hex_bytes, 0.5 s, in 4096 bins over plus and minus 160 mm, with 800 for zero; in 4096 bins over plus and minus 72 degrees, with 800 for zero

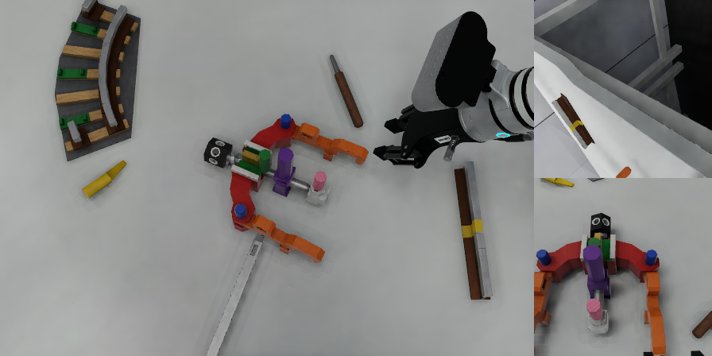R 152 679 308, -45 87 20, 40 0 92, 33. L -80 747 21, 65 35 67, -66 71 26, 16. Camera 790, 0 93 35, 100 0 0

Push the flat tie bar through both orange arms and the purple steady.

8BC7FCAB27FE800804779800800800800800800FFF
